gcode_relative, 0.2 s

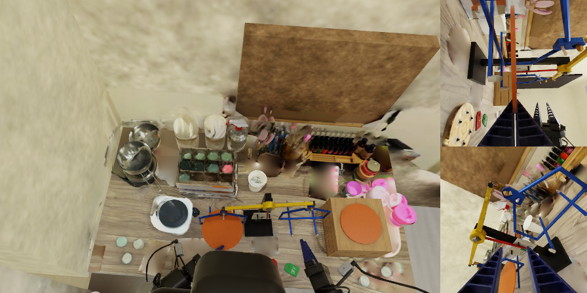R 283 -268 226, 96 28 -11, 5 -50 -87, 36. L 272 -3 118, 71 -70 1, -1 0 100, 4. Camera 31 14 1301, 48 1 -88, 7 -100 2

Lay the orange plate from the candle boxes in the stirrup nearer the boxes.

T1 G91 G1 X0.0 Y0.0 Z0.0 A0.0 B0.0 C0.0 S35.8
T2 G91 G1 X5.3 Y0.7 Z-0.7 A0.1 B-0.1 C0.0 S0.0
